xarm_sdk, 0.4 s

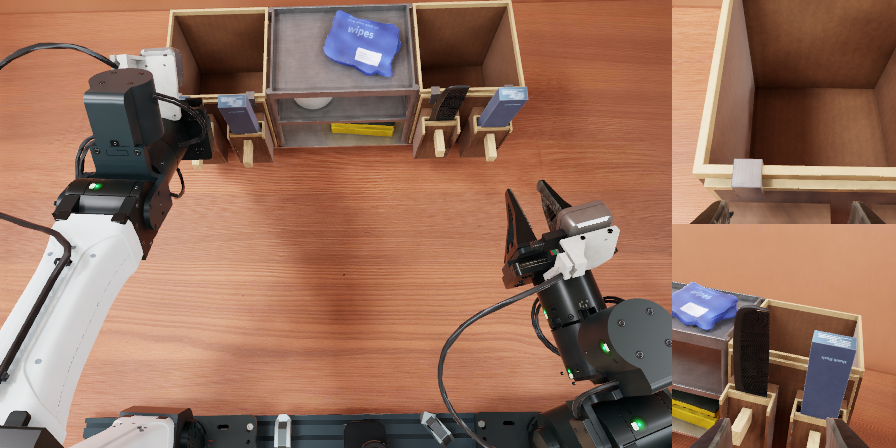R 266 -178 266, 98 21 -5, 22 -97 9, 34. L 423 233 209, 81 0 -59, 0 -100 1, 40. Camera 65 27 783, 32 1 -95, -1 -100 -2
right.set_servo_cartesian([265.9, -178.1, 265.5, 116.1, -84.0, 76.3])
right.set_gripper_position(308)
left.set_servo_cartesian([423.0, 232.6, 209.5, 178.7, -54.1, 1.3])
left.set_gripper_position(366)

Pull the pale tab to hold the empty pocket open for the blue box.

right.set_servo_cartesian([315.5, -104.2, 329.2, 109.4, -86.0, 81.1])
right.set_gripper_position(306)
left.set_servo_cartesian([419.6, 232.6, 218.5, 177.9, -54.4, 1.9])
left.set_gripper_position(0)
